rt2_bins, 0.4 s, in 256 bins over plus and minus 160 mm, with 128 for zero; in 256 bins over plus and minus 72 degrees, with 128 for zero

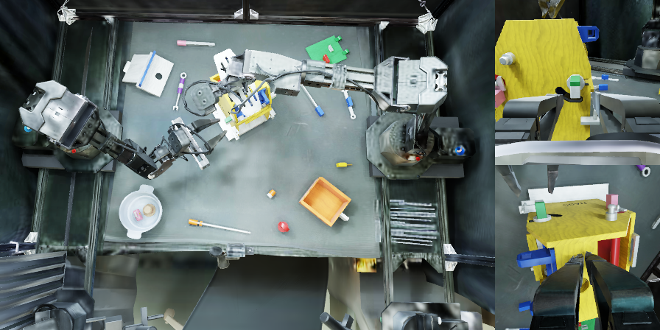R 79 27 228, 13 21 -97, 84 49 22, 0. L 18 63 134, 55 -83 -3, -83 -55 -2, 31. Camera -267 -11 1064, 19 0 -98, 2 -100 1

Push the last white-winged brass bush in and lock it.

0 127 128 127 128 128 128 255 122 135 128 128 128 128 129
